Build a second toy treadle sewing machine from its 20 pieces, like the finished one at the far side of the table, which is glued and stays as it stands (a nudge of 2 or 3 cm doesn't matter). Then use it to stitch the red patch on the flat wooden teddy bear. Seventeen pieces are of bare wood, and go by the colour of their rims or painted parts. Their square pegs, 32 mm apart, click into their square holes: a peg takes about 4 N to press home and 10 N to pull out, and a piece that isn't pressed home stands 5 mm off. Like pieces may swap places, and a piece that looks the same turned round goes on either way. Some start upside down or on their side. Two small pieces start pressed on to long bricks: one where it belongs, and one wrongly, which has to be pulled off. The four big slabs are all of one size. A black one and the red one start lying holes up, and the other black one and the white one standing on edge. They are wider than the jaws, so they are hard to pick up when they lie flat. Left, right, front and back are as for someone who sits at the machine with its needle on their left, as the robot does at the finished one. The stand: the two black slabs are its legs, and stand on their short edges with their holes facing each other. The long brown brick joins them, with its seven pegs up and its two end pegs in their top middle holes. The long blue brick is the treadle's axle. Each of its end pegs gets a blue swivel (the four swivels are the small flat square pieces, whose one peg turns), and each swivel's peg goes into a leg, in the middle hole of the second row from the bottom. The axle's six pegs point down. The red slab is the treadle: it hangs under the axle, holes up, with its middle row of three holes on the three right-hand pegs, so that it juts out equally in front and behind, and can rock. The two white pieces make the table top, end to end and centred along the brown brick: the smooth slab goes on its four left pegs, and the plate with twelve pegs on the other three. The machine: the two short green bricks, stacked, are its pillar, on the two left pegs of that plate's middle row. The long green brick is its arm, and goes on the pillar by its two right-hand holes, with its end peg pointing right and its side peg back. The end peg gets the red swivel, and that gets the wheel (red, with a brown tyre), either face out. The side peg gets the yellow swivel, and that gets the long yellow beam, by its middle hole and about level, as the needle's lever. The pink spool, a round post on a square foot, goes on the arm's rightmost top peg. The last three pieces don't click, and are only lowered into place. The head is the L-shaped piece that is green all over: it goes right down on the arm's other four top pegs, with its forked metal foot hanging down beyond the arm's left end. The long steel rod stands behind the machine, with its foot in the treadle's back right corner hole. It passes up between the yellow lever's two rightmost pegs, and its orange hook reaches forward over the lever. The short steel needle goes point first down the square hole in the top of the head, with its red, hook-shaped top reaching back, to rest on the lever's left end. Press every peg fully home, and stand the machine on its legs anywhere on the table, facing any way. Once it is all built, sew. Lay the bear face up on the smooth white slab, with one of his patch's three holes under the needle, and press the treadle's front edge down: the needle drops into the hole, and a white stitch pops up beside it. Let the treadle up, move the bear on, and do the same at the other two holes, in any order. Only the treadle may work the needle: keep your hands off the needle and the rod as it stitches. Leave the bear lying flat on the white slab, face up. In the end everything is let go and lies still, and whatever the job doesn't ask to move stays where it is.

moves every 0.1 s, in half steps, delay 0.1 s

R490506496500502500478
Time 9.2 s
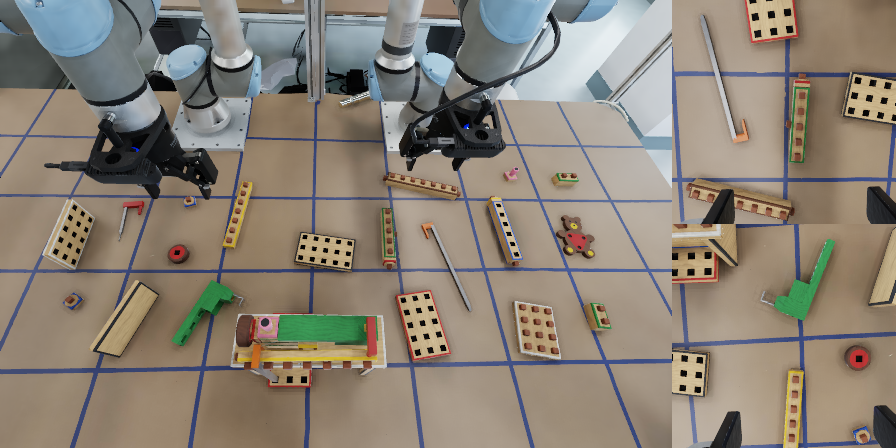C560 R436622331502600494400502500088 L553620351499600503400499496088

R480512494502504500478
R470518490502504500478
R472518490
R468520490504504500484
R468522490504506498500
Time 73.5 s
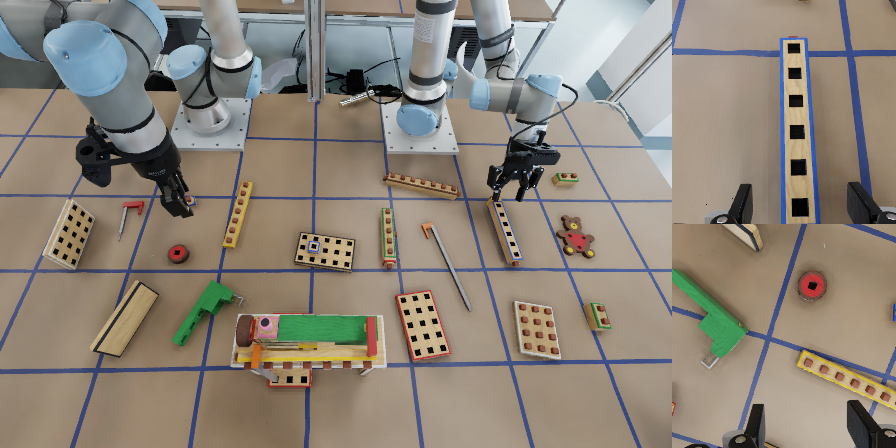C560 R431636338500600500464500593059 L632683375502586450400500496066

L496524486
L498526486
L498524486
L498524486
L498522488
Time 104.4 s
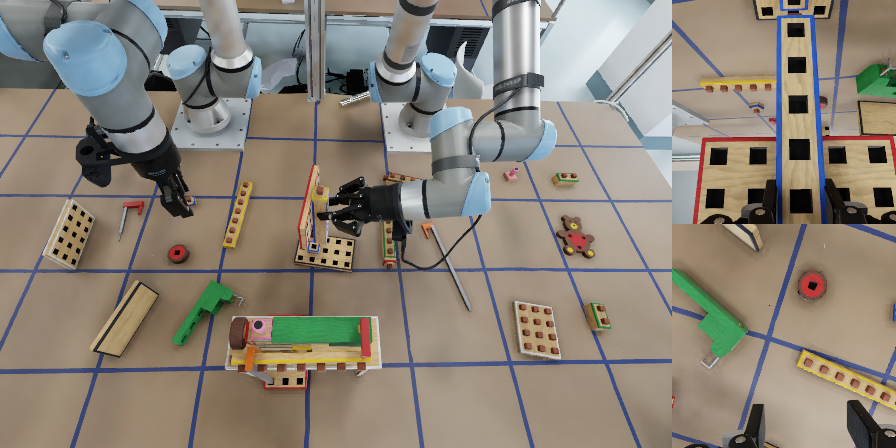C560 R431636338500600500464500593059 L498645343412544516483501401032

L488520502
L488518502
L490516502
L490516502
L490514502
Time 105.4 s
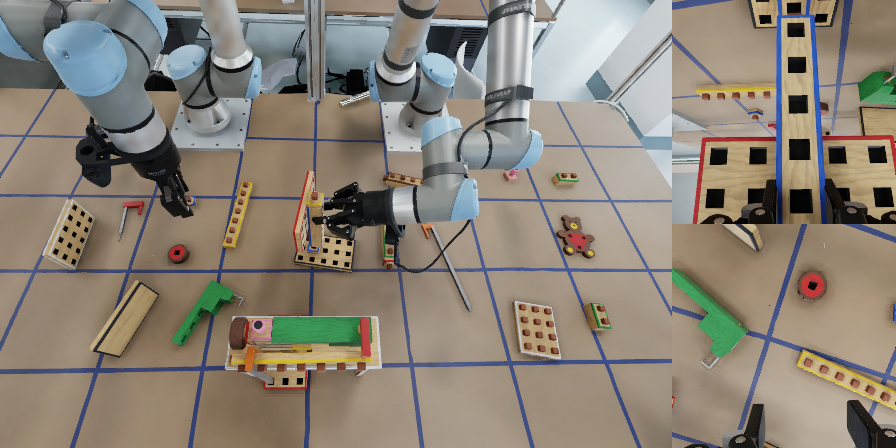C560 R431636338500600500464500593059 L495650343412544515483501401032

L494506502
L494506502
L494506502
L494506502
L494506502
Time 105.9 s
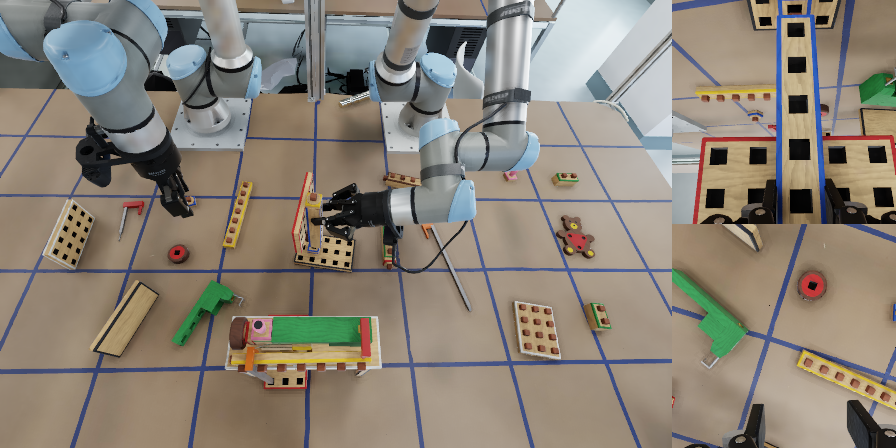C560 R431636338500600500464500593059 L495651343412544515483501401032

L496506500
L496506500
L496506500
L494504502
L496502502
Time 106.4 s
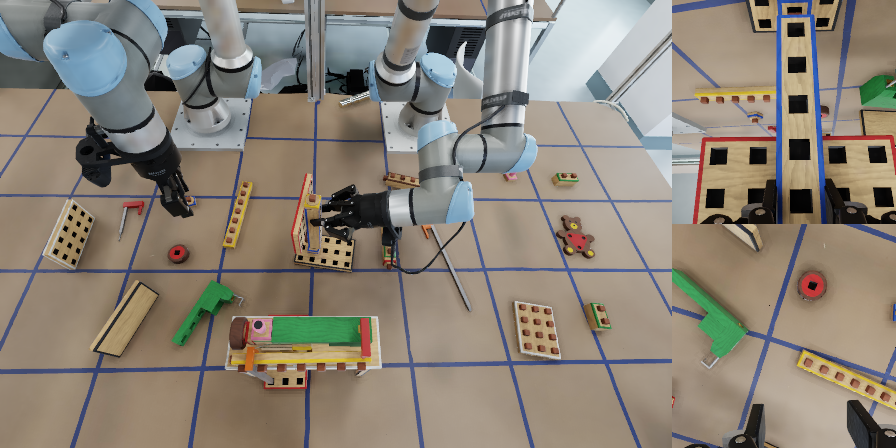C560 R431636338500600500464500593059 L494653343412544515483501401032

L496502502
hold
hold
hold
hold
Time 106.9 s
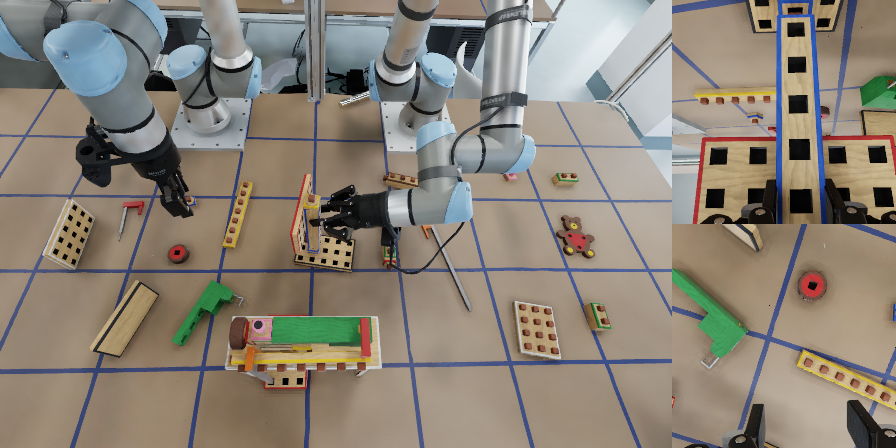C560 R431636338500600500464500593059 L494653344411544515483501401032

hold
hold
L500500500500500502490
L500502498
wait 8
L500502500
L498504500
L498504500
L498504500
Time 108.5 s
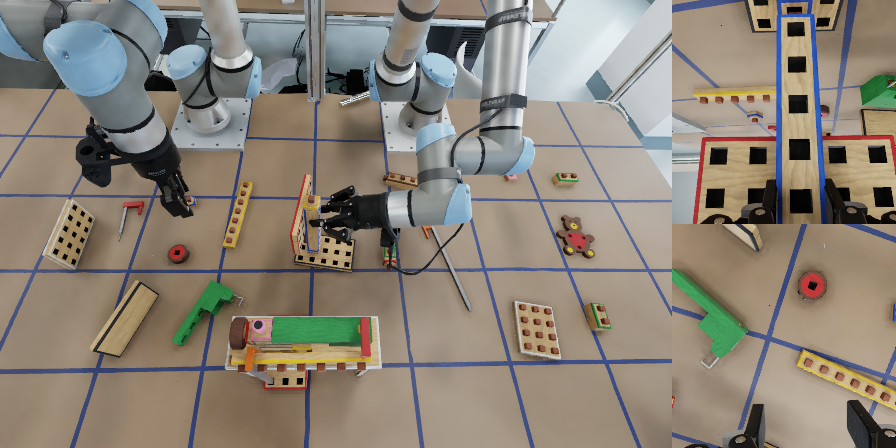C560 R431636338500600500464500593059 L494653343411543515483501401032

L498506502
L498506502
L498506502
L498506502
L500506502
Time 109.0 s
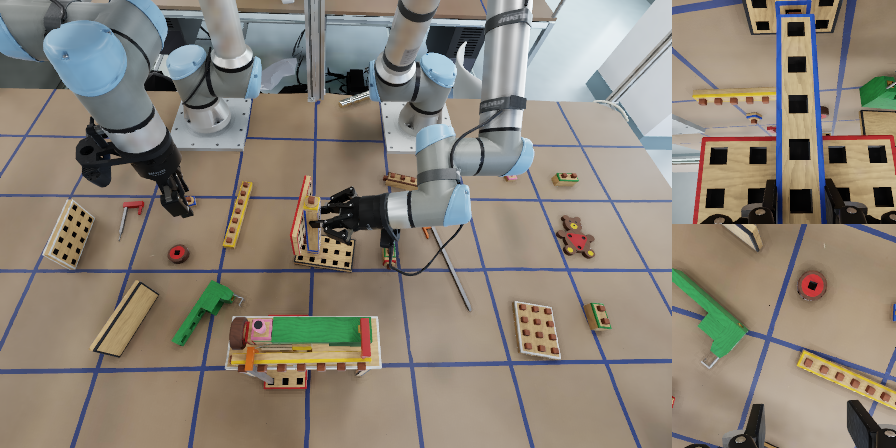C560 R431636338500600500464500593059 L494654343411543515483501401032

L500506502
L500506502
L500506502
L500508502
L500506500
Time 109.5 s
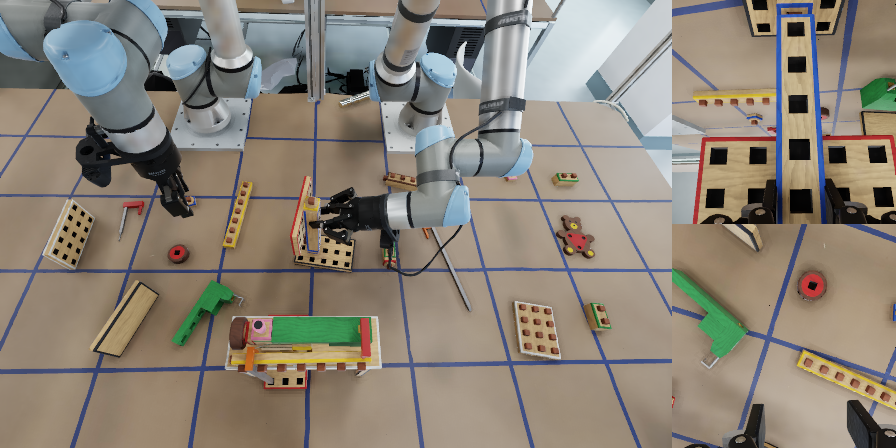C560 R431636338500600500464500593059 L494655343411543515483501401032

L500504500
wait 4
L500502502
L500504502
L500506502
L500508500
L500508500
